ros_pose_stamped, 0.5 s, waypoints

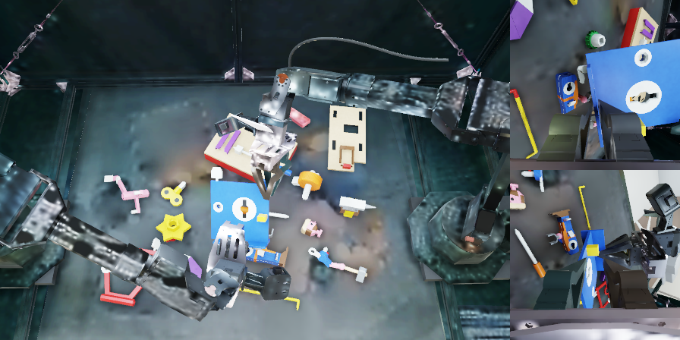R 32 -56 195, -64 17 -75, -67 36 65, 20. L -44 0 113, 64 -26 -73, 72 -15 68, 5. Camera -313 -21 961, 45 -1 -89, -1 -100 1
right_pose: {position: {x: 0.0320, y: -0.0556, z: 0.1947}, orientation: {x: 0.503, y: -0.789, z: -0.258, w: 0.240}}
right_gripper: {position: 0.0203}
left_pose: {position: {x: -0.0439, y: -0.0005, z: 0.1133}, orientation: {x: 0.735, y: 0.567, z: 0.185, w: 0.321}}
left_gripper: {position: 0.0051}

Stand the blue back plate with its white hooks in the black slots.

right_pose: {position: {x: 0.0321, y: -0.0546, z: 0.1943}, orientation: {x: 0.502, y: -0.790, z: -0.260, w: 0.238}}
right_gripper: {position: 0.0195}
left_pose: {position: {x: -0.0727, y: -0.0195, z: 0.1073}, orientation: {x: 0.742, y: 0.538, z: 0.181, w: 0.358}}
left_gripper: {position: 0.0000}
